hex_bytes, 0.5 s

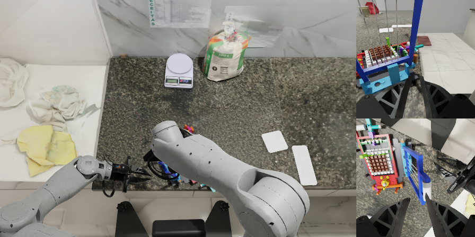R -37 929 345, -11 97 22, -91 0 -41, 28. L -103 1124 320, 92 38 -2, -2 0 -100, 18. Camera 1236, 2 88 47, 100 -2 0

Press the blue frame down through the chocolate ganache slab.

7C987F83D7DF7E470CA6D800800800800800800C53
